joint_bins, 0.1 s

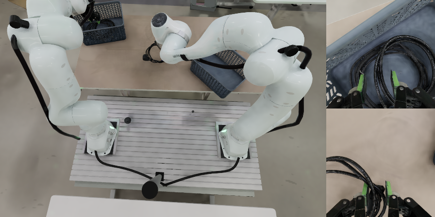R joints 30 14 19 -114 -25 126 103, 434 7 62, 21 -15 -96, -58 -81 0, 29. L joints 5 21 5 -105 -13 140 35, 694 509 66, 26 -7 -96, -24 -97 0, 46. Camera -232 20 933, 35 1 -94, 4 -100 0

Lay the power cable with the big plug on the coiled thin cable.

128 127 128 129 129 126 127 0 128 125 128 131 130 122 126 143
